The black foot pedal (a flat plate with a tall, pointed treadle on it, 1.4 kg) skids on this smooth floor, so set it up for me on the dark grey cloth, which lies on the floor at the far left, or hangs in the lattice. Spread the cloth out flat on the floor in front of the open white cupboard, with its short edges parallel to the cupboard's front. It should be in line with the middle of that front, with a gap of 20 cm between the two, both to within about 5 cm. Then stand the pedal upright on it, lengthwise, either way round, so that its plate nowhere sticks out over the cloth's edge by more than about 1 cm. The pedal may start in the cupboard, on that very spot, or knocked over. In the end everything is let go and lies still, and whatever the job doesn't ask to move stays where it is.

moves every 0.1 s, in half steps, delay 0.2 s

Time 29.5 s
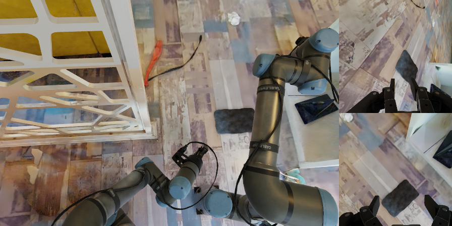C571 R641701368513598516578501437087 L556753293543565563545424547034

R750632485486552513500
R733634462488548513500
R707632445490542510500
R679620437492536510500
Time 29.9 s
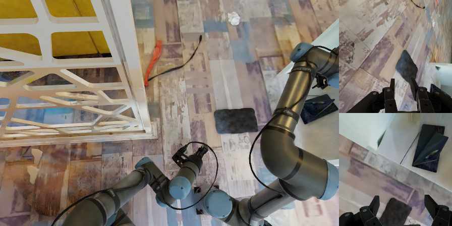C571 R687724369508600504552499415087 L556753293543565563545424547034

R642602438494530509500
R604580448495524507500
R561550467497514505500
R526522487498506502500
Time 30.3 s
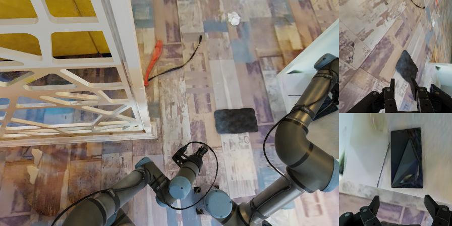C571 R719744358502600498532497405087 L556753293543565563545424547034

R507506496
hold
hold
hold
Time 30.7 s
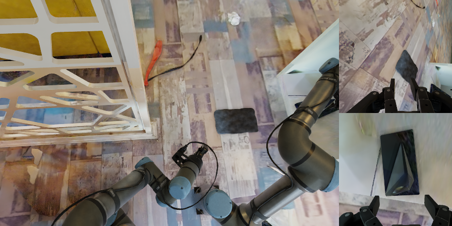C571 R724748356501600497528497404087 L556753293543565563545424547034

hold
R510510500
R518518500
R527522501
R526520499
R526518499
R524520499
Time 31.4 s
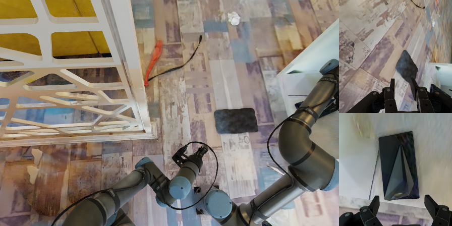C571 R727751356501600497528497404087 L556753293543565563545424547034

R525520501
R520516500
R519518502500500500478
R517520503500500500478
